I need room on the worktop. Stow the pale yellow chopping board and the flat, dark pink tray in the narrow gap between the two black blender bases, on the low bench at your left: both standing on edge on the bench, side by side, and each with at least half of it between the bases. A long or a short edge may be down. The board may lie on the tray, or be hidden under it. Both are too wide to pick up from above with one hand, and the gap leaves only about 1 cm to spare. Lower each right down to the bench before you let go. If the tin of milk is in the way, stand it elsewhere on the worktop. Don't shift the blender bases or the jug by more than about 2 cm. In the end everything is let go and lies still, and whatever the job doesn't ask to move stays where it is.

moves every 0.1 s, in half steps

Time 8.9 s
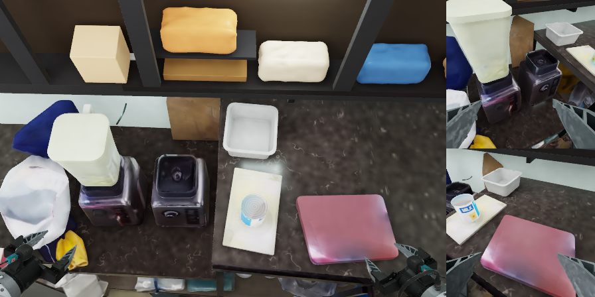C563 R597748307468560573592501540082e592717187 L405747313536557574590499457083e405705191

R486504507500496500500
R475508514498494498500
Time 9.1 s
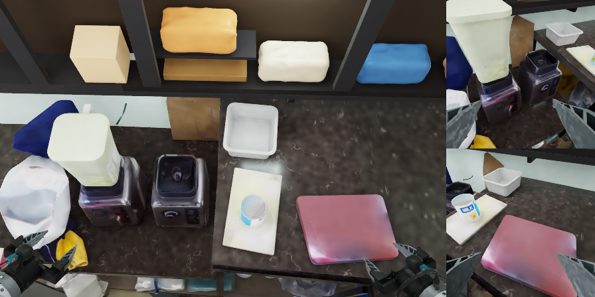C563 R595749308467560573591501540082e592717188 L405747313536557574590499457083e405705191

R440518531498484496500
R413528543496478496500
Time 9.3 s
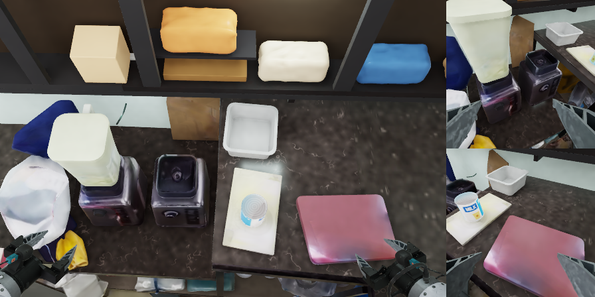C563 R589751311464562570589500545082e595717191 L405747313536557574590499457083e405705191

R386536555496470496500
R372538560496466494500
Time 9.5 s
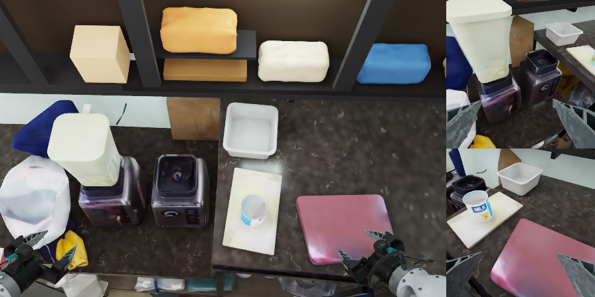C563 R579755317459563566585500553082e602717197 L405747313536557574590499457083e405705191

R366538562494464494500
R364538560494464494500
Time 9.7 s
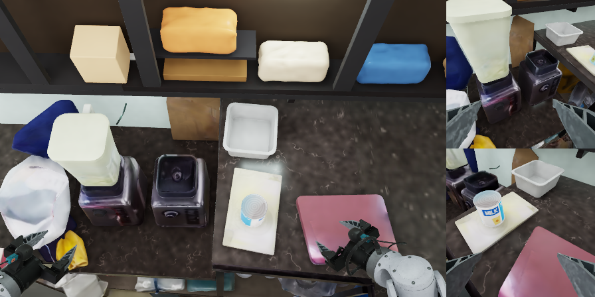C563 R566759323453565560578499562082e610716208 L405747313536557574590499457083e405705191

R366538560496464494500
R368540560493464492500
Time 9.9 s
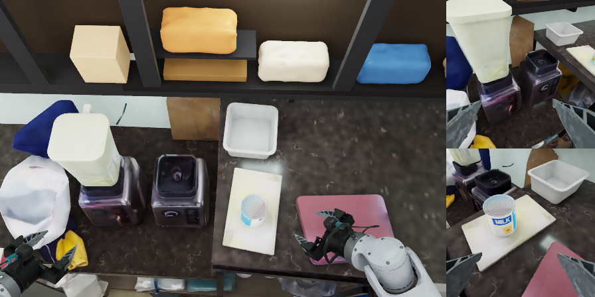C563 R553763329448567553571500570082e616713224 L405747313536557574590499457083e405705191

R382536555493466492500
R391534550495468492500
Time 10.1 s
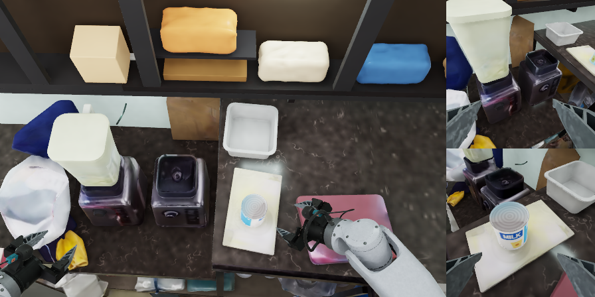C563 R542766335443568546563500577082e620707240 L405747313536557574590499457083e405705191

R424526534498478494500
R451520518498484494500
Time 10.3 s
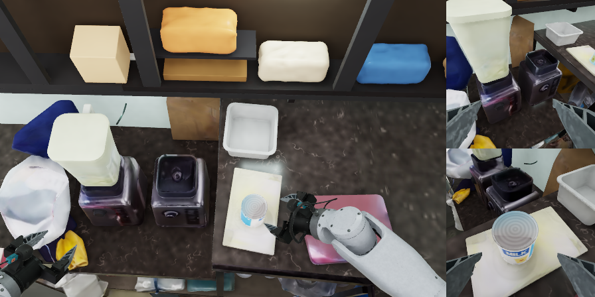C563 R535768338442570542558500582082e620702252 L405747313536557574590499457083e405705191

R479512508498494496500
R492506503
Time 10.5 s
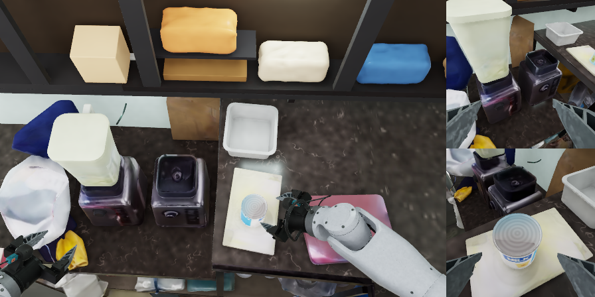C563 R533768339442570540556499583082e619701255 L405747313536557574590499457083e405705191

hold
hold
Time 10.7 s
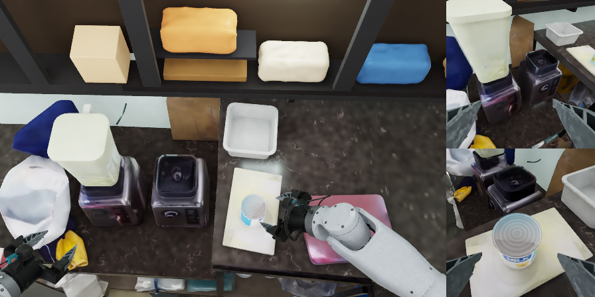C563 R533769339442571540556499583082e619701256 L405747313536557574590499457083e405705191

hold
R492510503
R486518505
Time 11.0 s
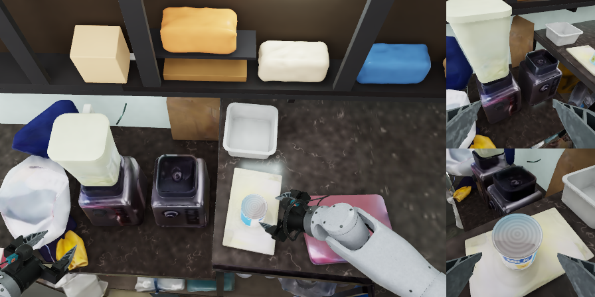C563 R532769339442571541557499582082e619701257 L405747313536557574590499457083e405705191

R475534512
R465544519
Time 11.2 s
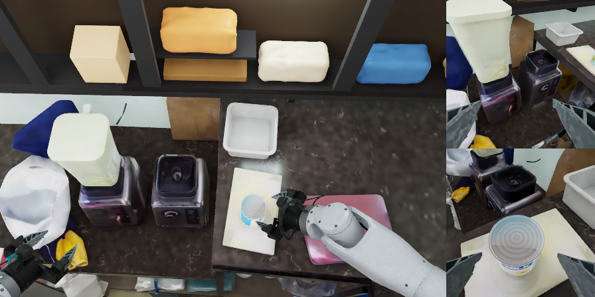C563 R530772341442570541557499582082e617700262 L405747313536557574590499457083e405705191

R461550519
R461550519
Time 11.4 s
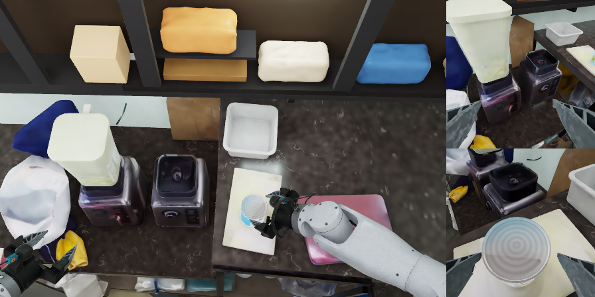C563 R526777343442570541557499582082e615699268 L405747313536557574590499457083e405705191

R469542516
R477530512
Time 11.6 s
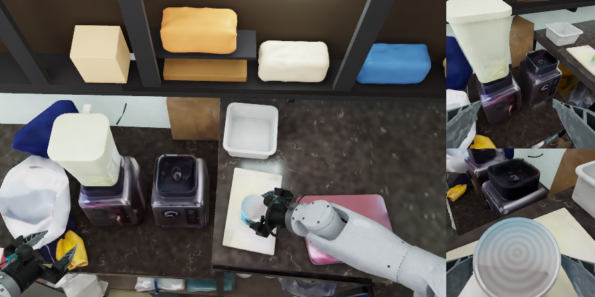C563 R523781345442571540557499582082e613699273 L405747313536557574590499457083e405705191

R488514507500498500460
R496504502500498500460
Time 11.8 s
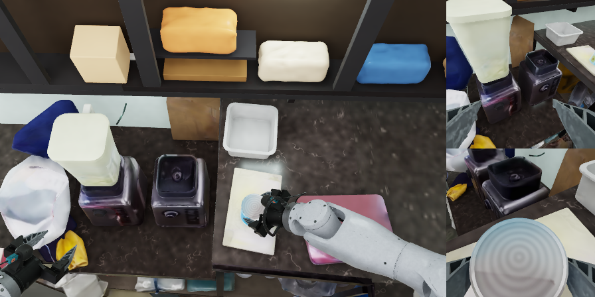C563 R522782345442571540556500583074e612700275 L405747313536557574590499457083e405705191

R500500502500500500460
R500500502500500500460
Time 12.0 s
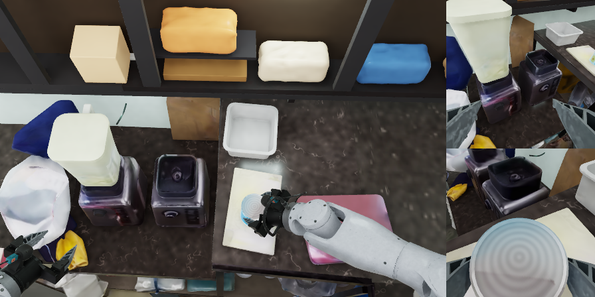C563 R522782345442571540556500583074e612700275 L405747313536557574590499457083e405705191

R500500502500500500460
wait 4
R500486500
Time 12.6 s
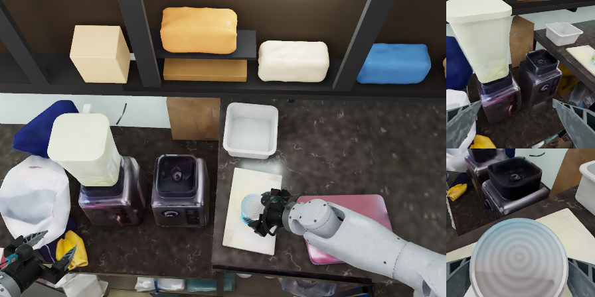C563 R522782345442571540556500583074e612700275 L405747313536557574590499457083e405705191

R500472500
R507444508
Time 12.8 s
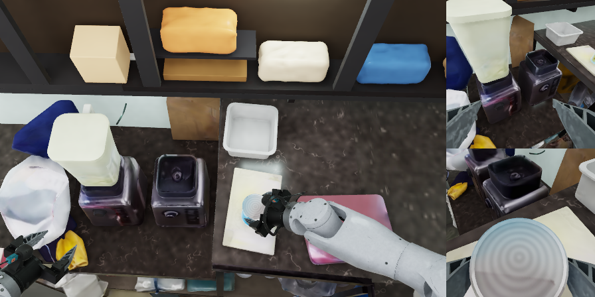C563 R523780345442572538556501583074e613699274 L405747313536557574590499457083e405705191

R511422519504502502490
R540438547506508504490
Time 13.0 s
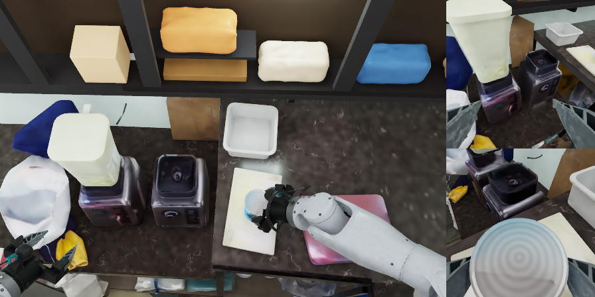C563 R525774347442572539557501582074e614698271 L405747313536557574590499457083e405705191

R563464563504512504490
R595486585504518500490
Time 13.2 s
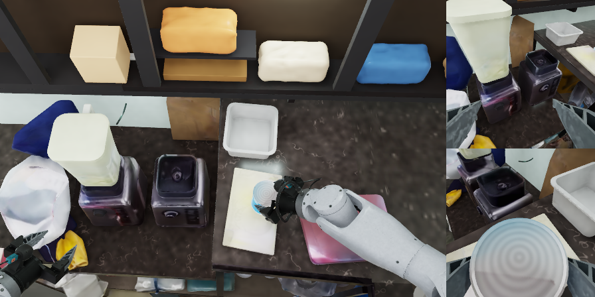C563 R532772353444571542561501580074e615698270 L405747313536557574590499457083e405705191

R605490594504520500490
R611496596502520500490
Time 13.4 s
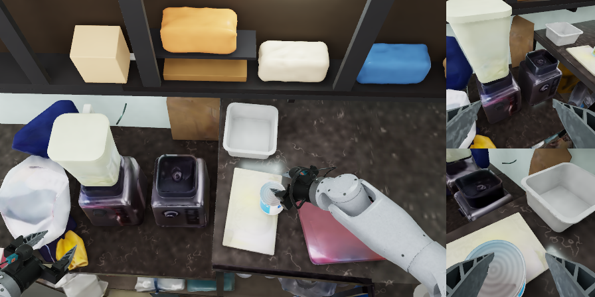C563 R543771363447570547566500575046e614698270 L405747313536557574590499457083e405705191

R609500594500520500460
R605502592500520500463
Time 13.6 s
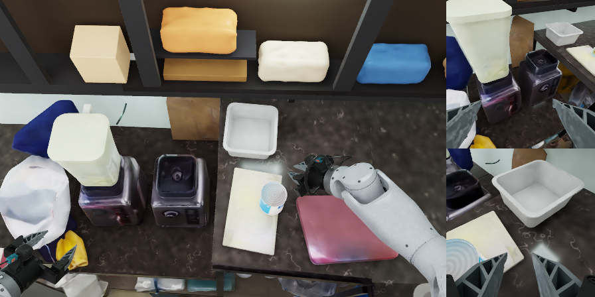C563 R554771372450570551571500570017e613698272 L405747313536557574590499457083e405705191

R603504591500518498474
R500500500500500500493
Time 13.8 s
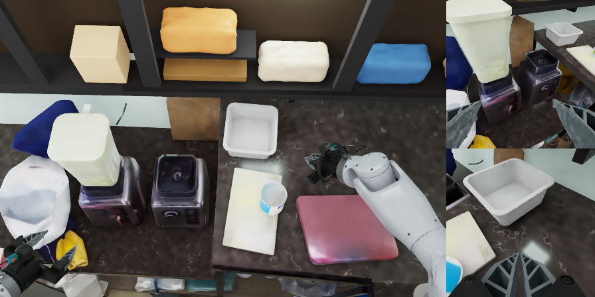C563 R562771379453571553575500567000e612698275 L405747313536557574590499457083e405705191

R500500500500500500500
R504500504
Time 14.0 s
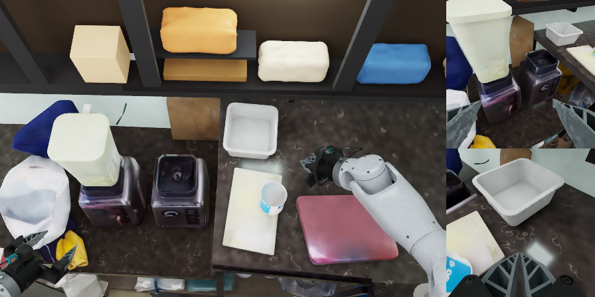C563 R561771378452571552574500567000e613698275 L405747313536557574590499457083e405705191

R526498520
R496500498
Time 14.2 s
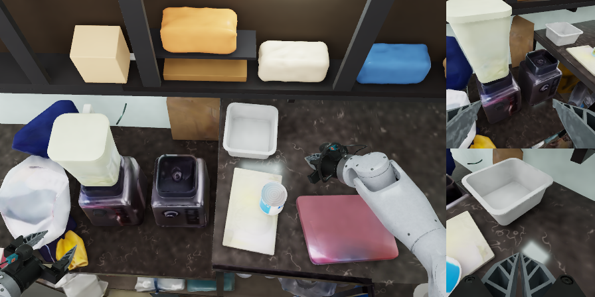C563 R562771379453571553575500567000e612698275 L405747313536557574590499457083e405705191

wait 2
R493496484500496500540
R488494473500492500540
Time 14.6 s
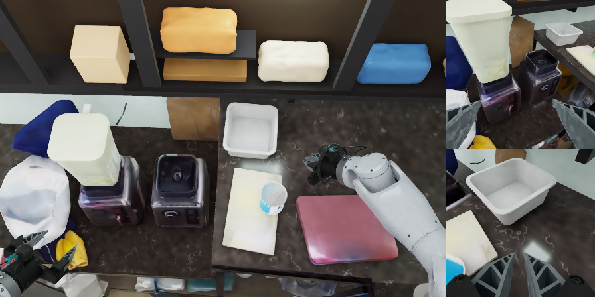C563 R561771377452571552573500568020e613698274 L405747313536557574590499457083e405705191

R482490445500488500540
R476488424500482500540
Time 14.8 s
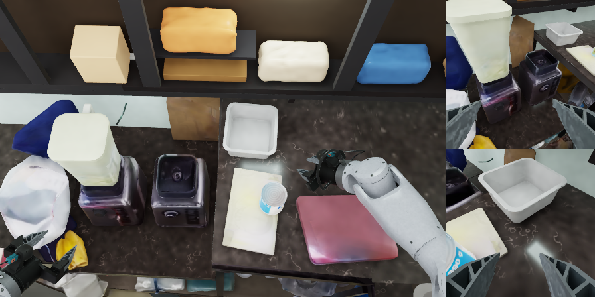C563 R559770371449571549569500572050e614698270 L405747313536557574590499457083e405705191

R469488410500480502540
R467490410500482502525
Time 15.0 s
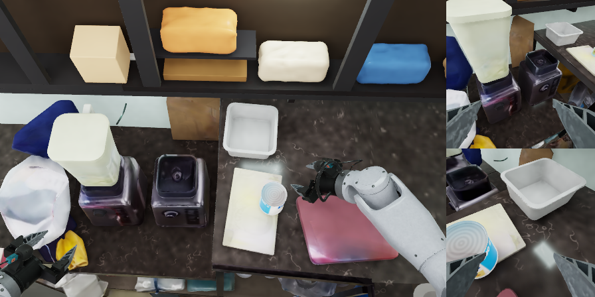C563 R555769362446571545564500577077e617699264 L405747313536557574590499457083e405705191

R461496413500484500509
R458500417500486500500
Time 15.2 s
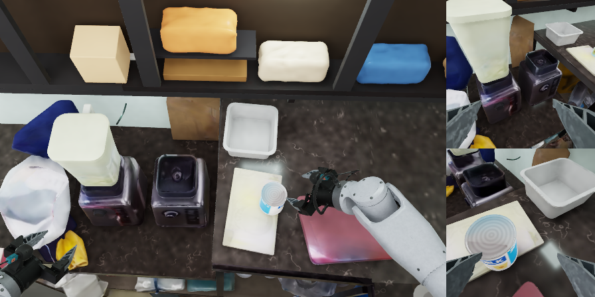C563 R551769354443571542559500581082e618700259 L405747313536557574590499457083e405705191

R467502440500490502500
R479502461500494502500
